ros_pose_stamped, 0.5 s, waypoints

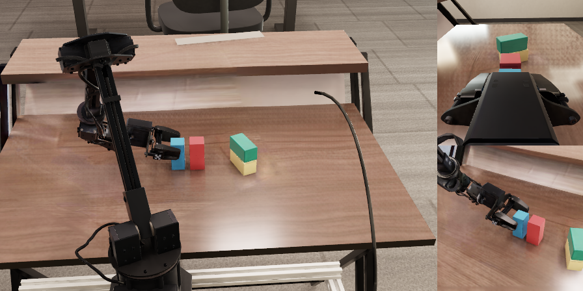R 315 -24 52, 4 -97 -23, -100 -4 -1, 46. Camera -522 -89 607, 83 -2 -55, -3 -100 0
pose: {position: {x: 0.3154, y: -0.0237, z: 0.0522}, orientation: {x: 0.563, y: -0.546, z: 0.450, w: 0.427}}
gripper: {position: 0.0465}

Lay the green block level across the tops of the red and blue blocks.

pose: {position: {x: 0.3131, y: -0.0113, z: 0.0693}, orientation: {x: 0.552, y: -0.594, z: 0.424, w: 0.403}}
gripper: {position: 0.0511}
